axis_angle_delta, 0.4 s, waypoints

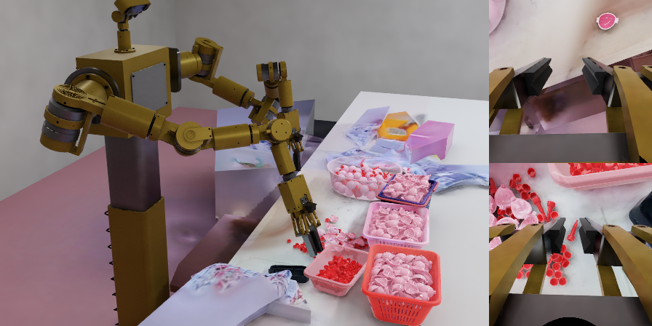R 658 -172 30, 41 -15 -90, -34 -94 0, 20. L 468 262 104, 14 -4 -99, -34 -94 -1, 45. Camera 977 -1679 862, -32 88 -34, 94 34 0

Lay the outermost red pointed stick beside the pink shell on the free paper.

right position: 0.1 -0.1 -0.9; rotation: 0.11 -0.36 -0.93 0.5; gripper: 2.0
left position: 0.0 0.0 0.0; gripper: 4.6
